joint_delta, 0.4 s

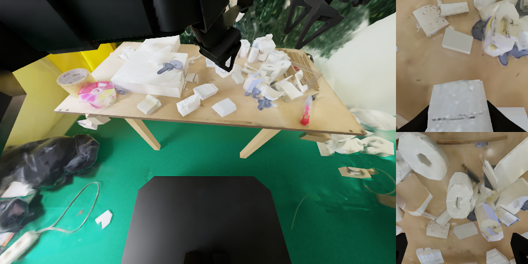R joints -117 37 123 -65 71 -63 -75, 618 -250 138, 1 11 -99, -99 10 1, 99. L joints 93 -21 -87 106 93 29 -60, 559 -51 93, 30 -45 -84, -82 -57 0, 45. Torso joints 300. Base. Camera 220 26 277, 50 0 -87, 0 -100 0

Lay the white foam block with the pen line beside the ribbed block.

L468531478505470531533495 B500500500
